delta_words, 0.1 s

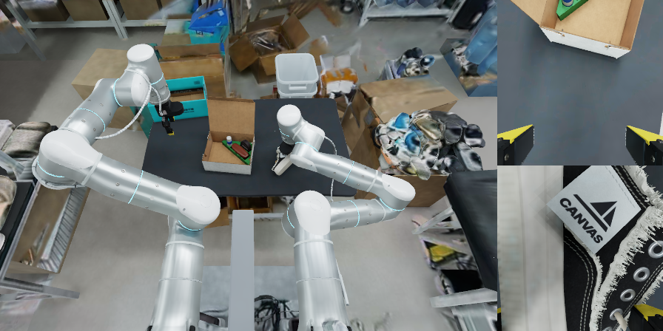R 229 1194 858, 19 95 26, -70 -6 71, 80. L -409 996 857, 0 100 0, 12 0 -99, 85. Camera 1266, -2 85 53, 100 2 0

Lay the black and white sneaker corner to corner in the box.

R left 1 up 17 away 1 tipaway 0 close 41 L tipaway 0 open 1
